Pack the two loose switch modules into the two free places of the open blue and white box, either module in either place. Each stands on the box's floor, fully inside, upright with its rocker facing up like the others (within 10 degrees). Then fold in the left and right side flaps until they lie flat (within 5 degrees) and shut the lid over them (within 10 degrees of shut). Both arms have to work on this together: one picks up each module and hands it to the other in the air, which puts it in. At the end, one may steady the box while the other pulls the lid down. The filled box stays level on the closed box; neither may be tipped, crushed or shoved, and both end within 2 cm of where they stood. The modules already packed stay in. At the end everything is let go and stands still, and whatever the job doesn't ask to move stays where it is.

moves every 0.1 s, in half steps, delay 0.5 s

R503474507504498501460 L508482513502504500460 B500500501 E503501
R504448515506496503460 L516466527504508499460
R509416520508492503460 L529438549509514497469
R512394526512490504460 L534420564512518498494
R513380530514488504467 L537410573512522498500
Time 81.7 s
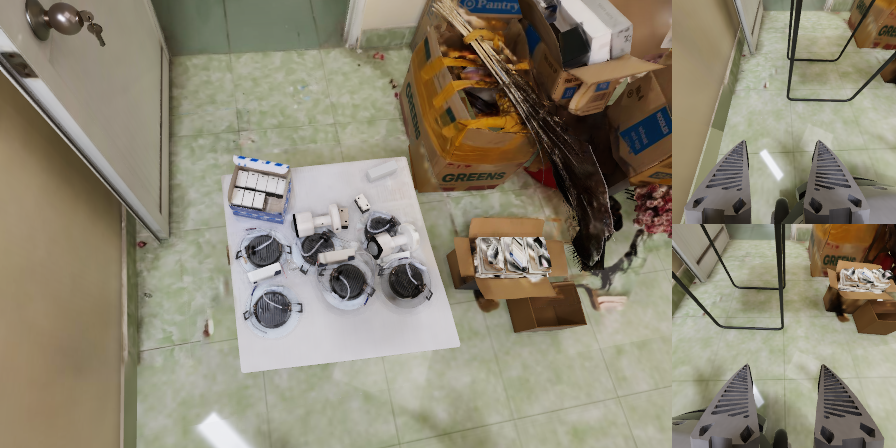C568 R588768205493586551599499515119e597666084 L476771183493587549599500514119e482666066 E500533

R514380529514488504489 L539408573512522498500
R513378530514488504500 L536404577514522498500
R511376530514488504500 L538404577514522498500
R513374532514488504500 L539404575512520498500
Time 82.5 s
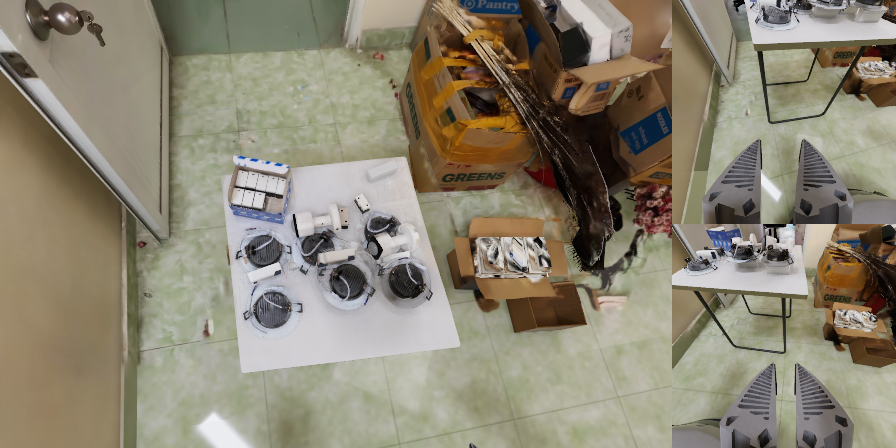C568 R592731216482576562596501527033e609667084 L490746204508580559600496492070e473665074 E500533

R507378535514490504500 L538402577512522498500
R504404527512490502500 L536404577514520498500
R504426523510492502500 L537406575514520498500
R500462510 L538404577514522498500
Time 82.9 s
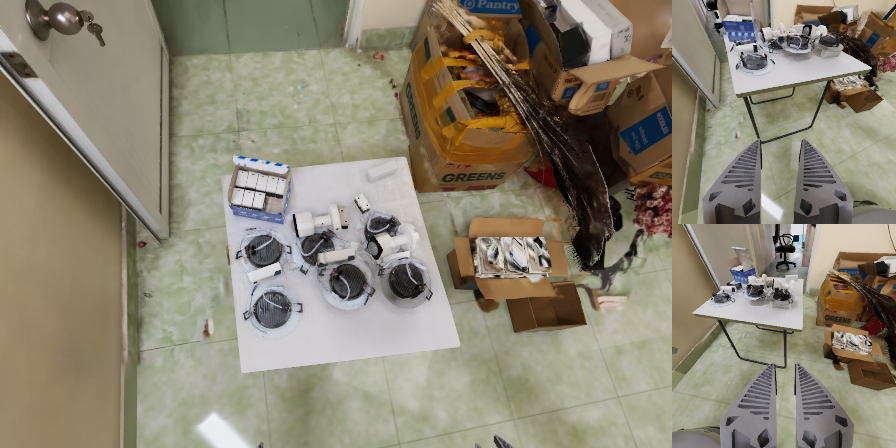C568 R594709222475570567594501533033e617666088 L497730216518575563598495478070e468663083 E500533

R499486504 L538400579514522498500
R496498499e514496504 L534404576514520498500
R496498499e515494504 L533408574512518498500
R504498501 L525428557511514498500
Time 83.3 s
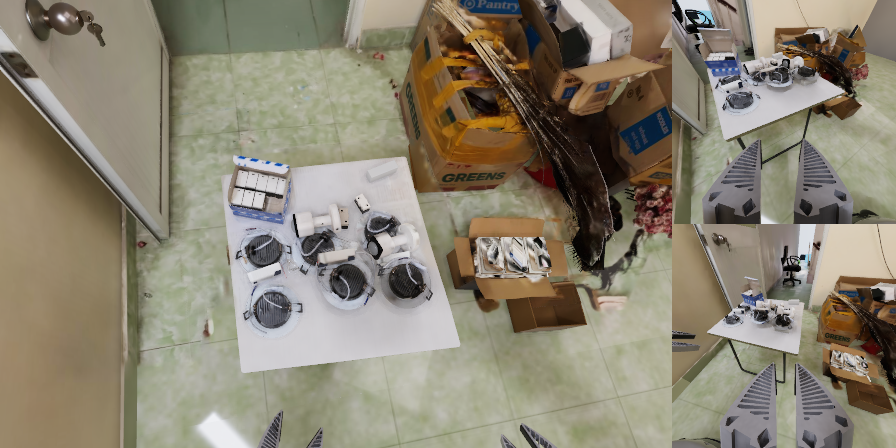C568 R596686229469563571592500540033e624665098 L507710232530569566592496462070e461657098 E500533

L517442543509510497500
R504500501 L511472522504506499500
L503488509
hold
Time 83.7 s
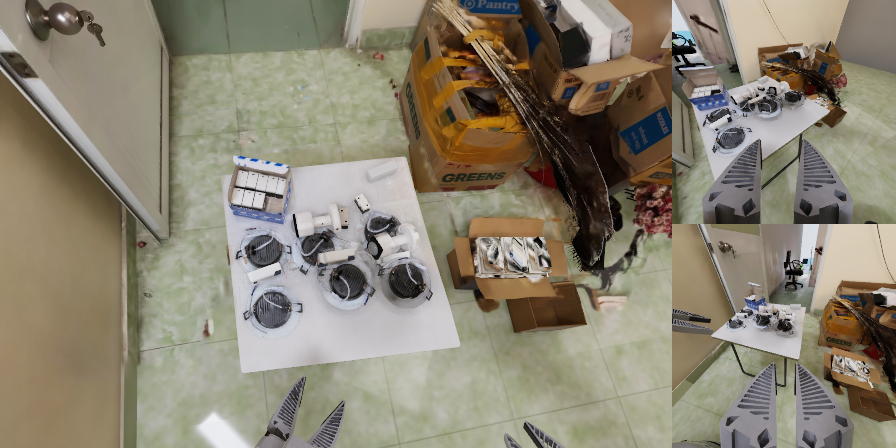C568 R595682229467561572591500542033e626664100 L516693246541562566586499448070e457650112 E500533

hold
hold
hold
hold
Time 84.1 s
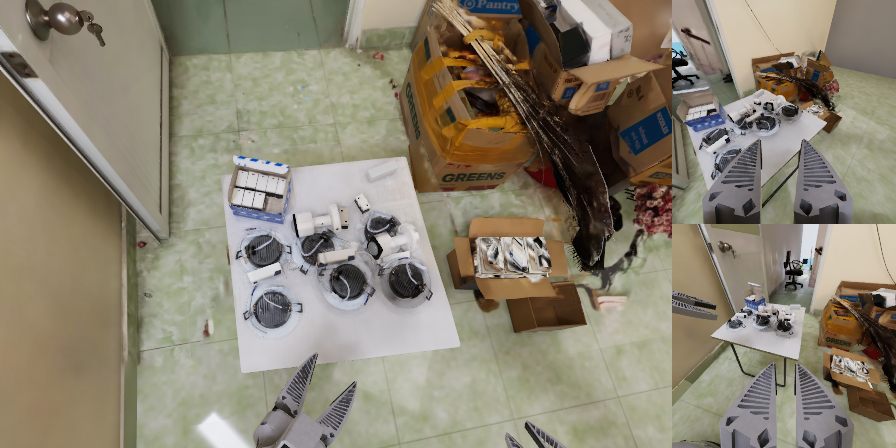C568 R596682230467561572591500541033e627664100 L518684253546559567582500443070e456645119 E500533

hold
B505499502
B509498504
B514497505
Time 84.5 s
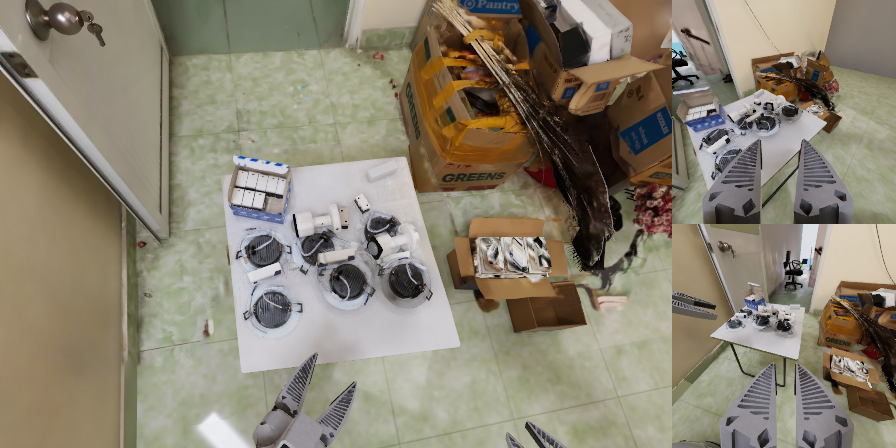C568 R596682230467561572591500541033e627664100 L518684253546559567582500443070e456644119 E500533

B518497506
B521496506
B522496506
B522496506
B523496506
B522495506
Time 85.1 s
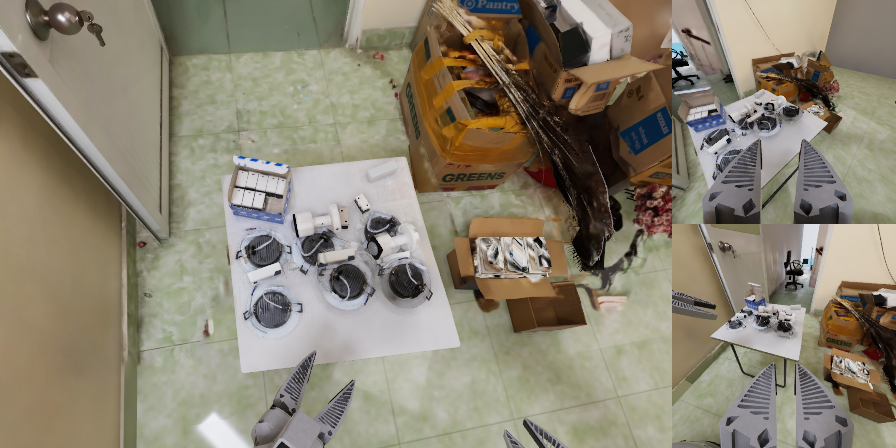C568 R595682231467561572591500542033e627664102 L518684254546559567582500443070e455644120 E500533

B522495506
B522495506
B522495506
B523496506
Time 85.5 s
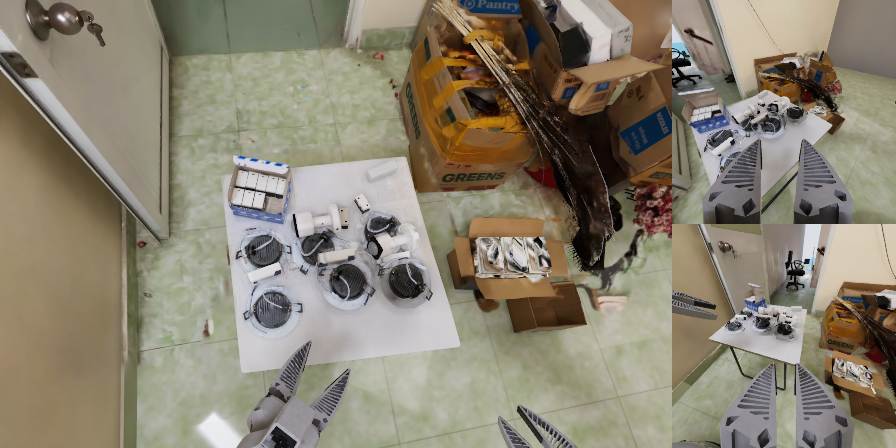C568 R593682236466561571590500543033e627664108 L515684258545559567583500444070e455644123 E500533

B523496506
B523496506
B523496506
B522495507
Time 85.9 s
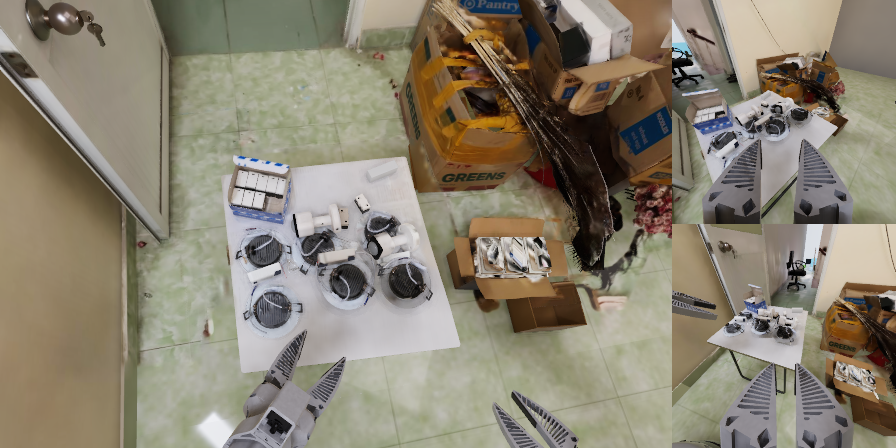C568 R591682242465561571590500544033e627664113 L514684263544559568584500445070e455644127 E500533

B522495507
B522495506
B522495506
B522496506
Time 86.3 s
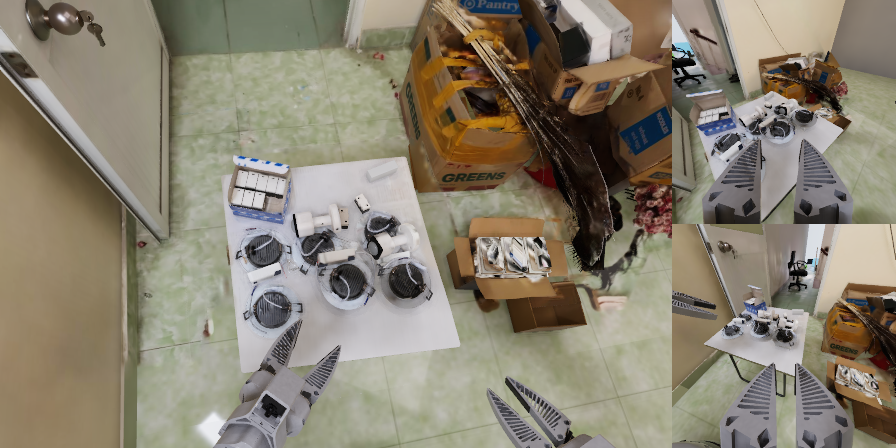C568 R590682247464561571589500545033e626664119 L512684267543559568584500446070e454644130 E500533

B522496506
B522496506
B522495506
B522495506
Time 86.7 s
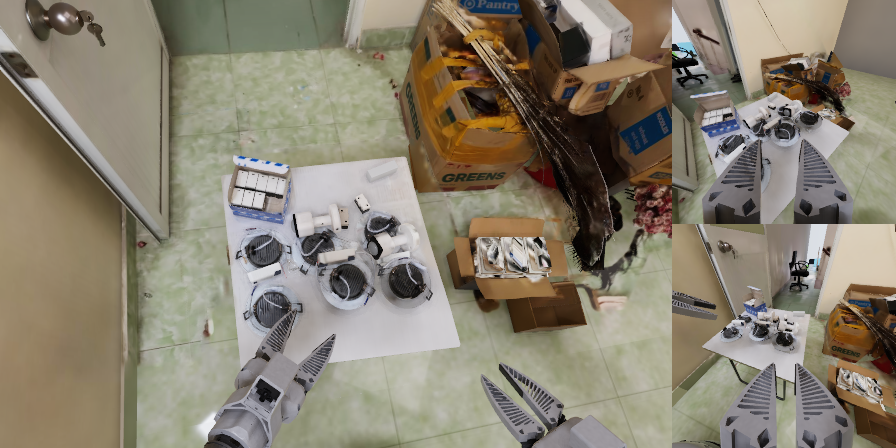C568 R587682253463561570589500546033e626664126 L509684272542559569585500448070e454644135 E500533

B522495506
B523495506
B523496506
B523496506
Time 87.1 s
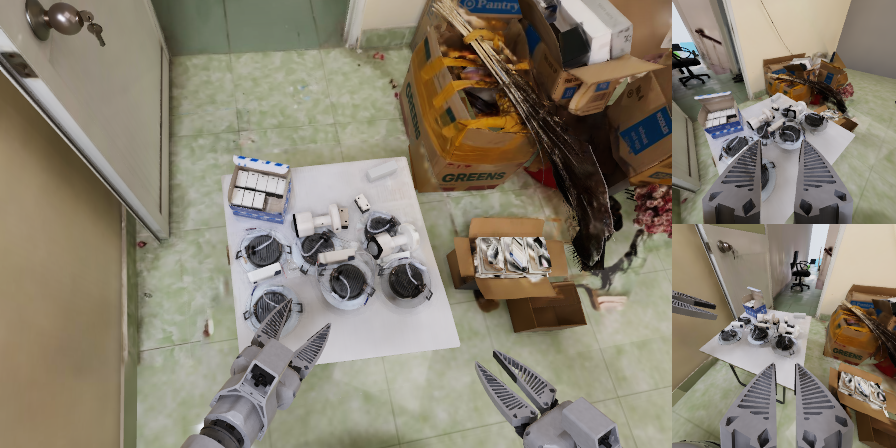C568 R585682258462561570588500547033e625664131 L507684276542559569586500449070e453644139 E500533

B522496506
B522495506
B522495506
B522495506
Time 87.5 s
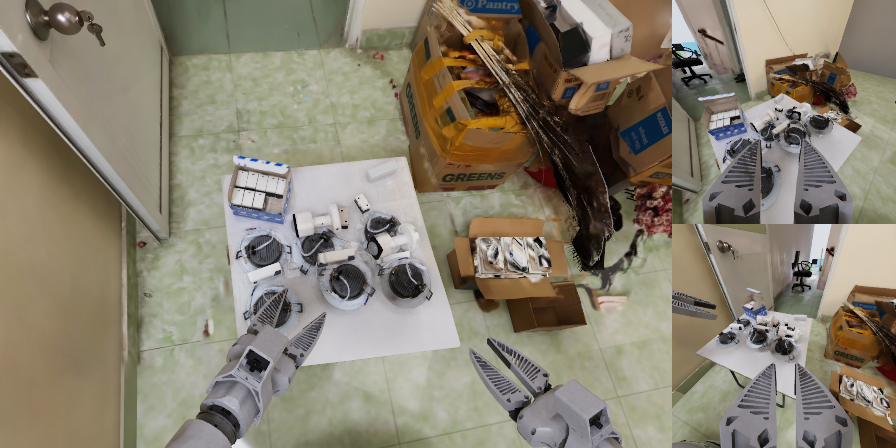C568 R583682264462561569587500548033e625664137 L505684281541559570586500450070e452644142 E500533

B522495506
B522495507
B522495507
B522496506
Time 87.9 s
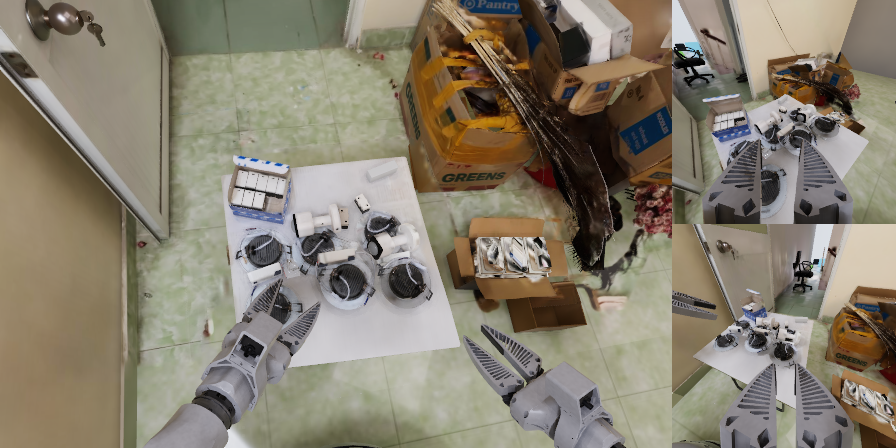C568 R581682269461561569587500549033e624664143 L502684285540559570587500451070e452644146 E500533

B522496506
B522496506
B522495506
B522495506
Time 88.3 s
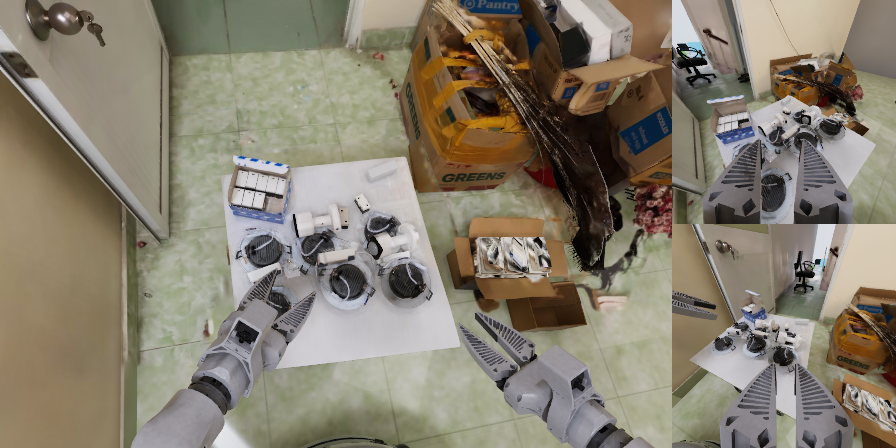C568 R579682275460561568586500551033e623664149 L500684290539559571588500452070e451644150 E500533

B523495506
B523495506
B523495506
B522495506
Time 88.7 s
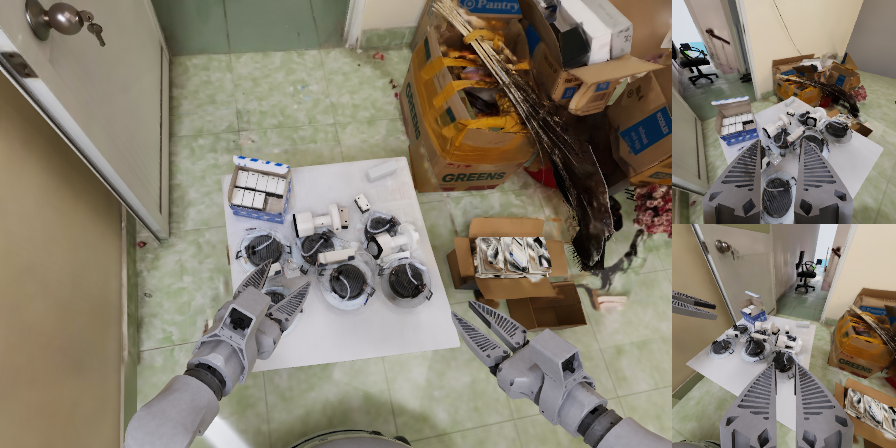C568 R577682279459561568586500551033e623664154 L498684294538559571588500453070e450644153 E500533

B522495506
B522496506
B522496506
B522496506
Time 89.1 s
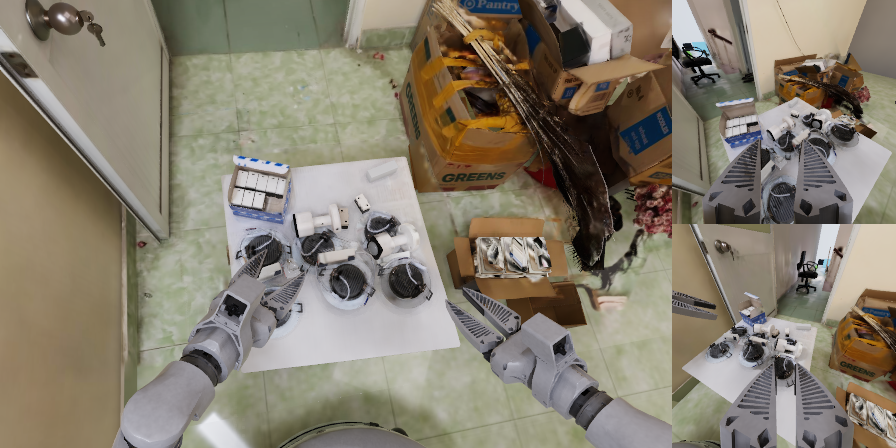C568 R574682285458561567585500553033e622664161 L495684299537559572589500454070e449644158 E500533

B522496506
B522495506
B522495506
B522495506
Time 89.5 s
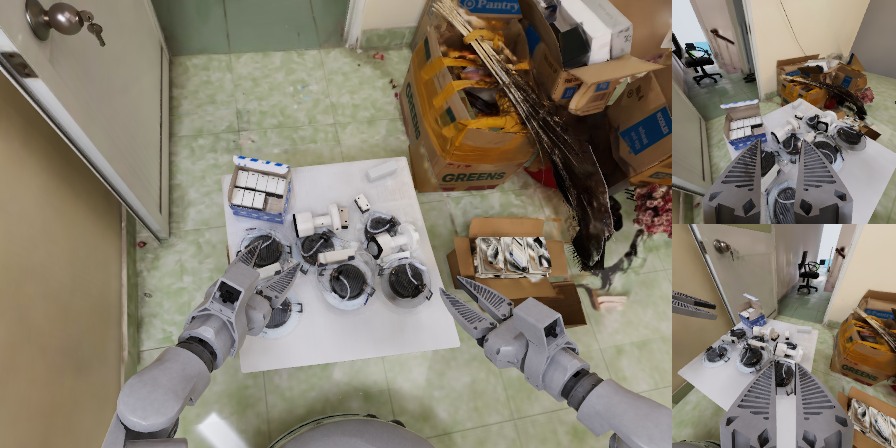C568 R572682291458561567584500554033e621664167 L492684303537559572589500455070e448644162 E500533

B522495506
B522495506
B522495506
B522496507
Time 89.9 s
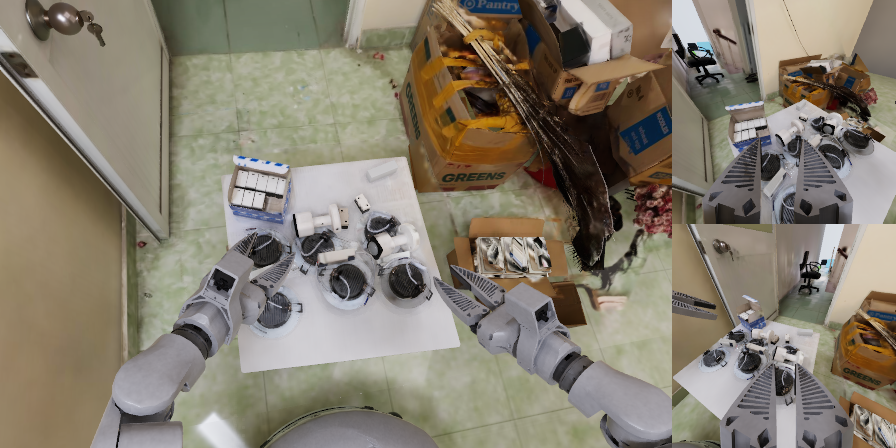C568 R569682296457561566584500555033e620664173 L490684307536559573590500456070e447644166 E500533

B522496507
B522496506
B522496506
B523496506
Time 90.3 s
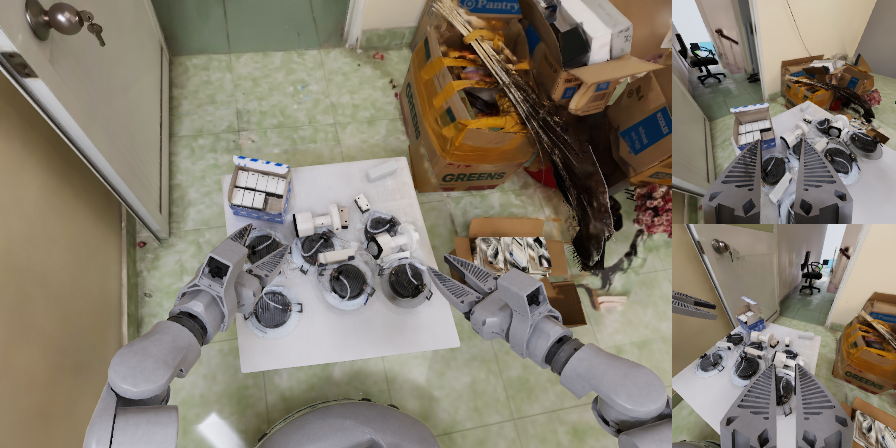C568 R567682301456561566583500555033e619664178 L488684311535559573590500457070e447644169 E500533

B523496506
B523496506
B522496506
B522496506
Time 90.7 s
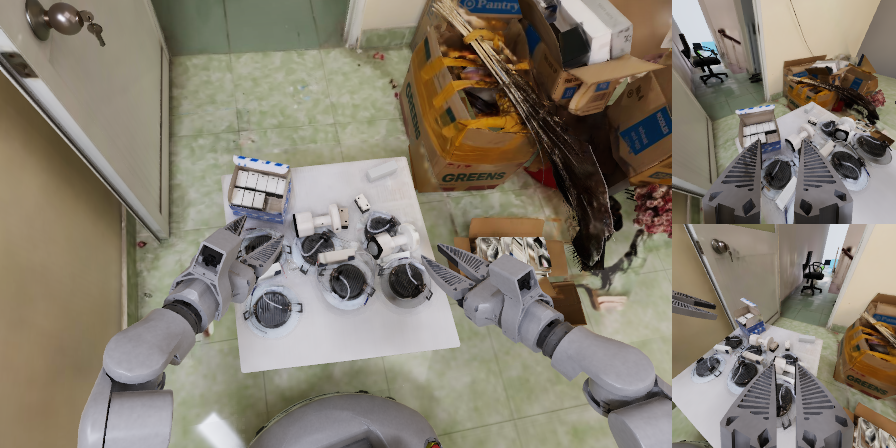C568 R564682306455561565582500557033e618664184 L484684316534559574591500458070e446644173 E500533

B522496506
B522496506
B522496506
B522496506
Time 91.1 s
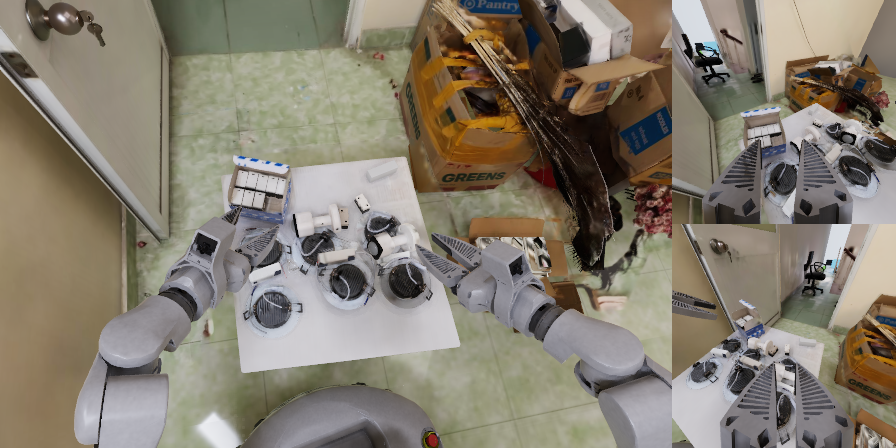C568 R562682311454561565582500558033e617664190 L482684320533559574591500459070e445644176 E500533

B523497506
B523497506
B523497506
B523497506
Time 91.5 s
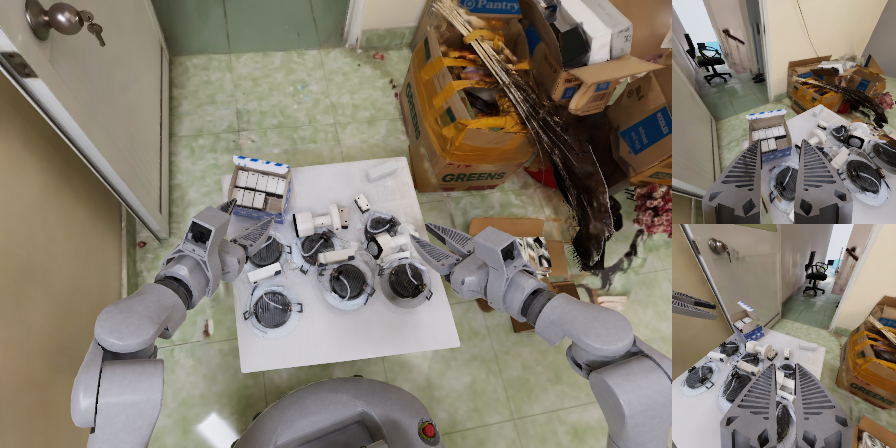C568 R559682317454561564581500559033e615664196 L479684324532559574592500460070e444644181 E500533

B518498505
B512499503
B508499502
hold
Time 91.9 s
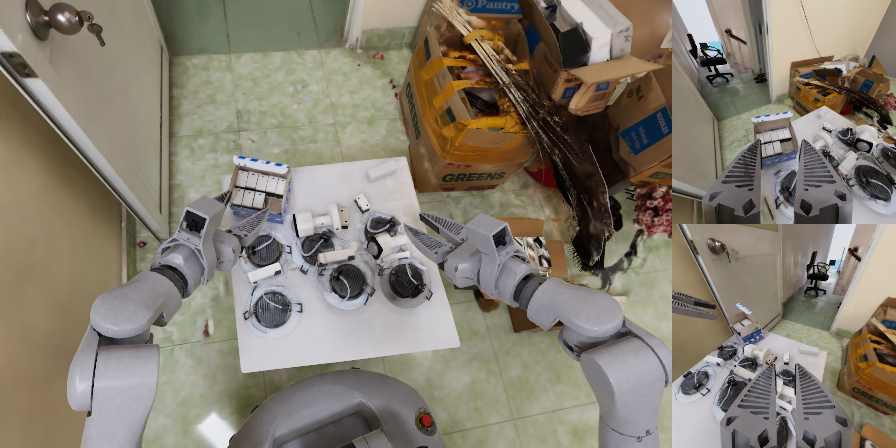C568 R556682322453561563580500560033e614664202 L476684328531559575592500461070e443644184 E500533

hold
hold
hold
hold
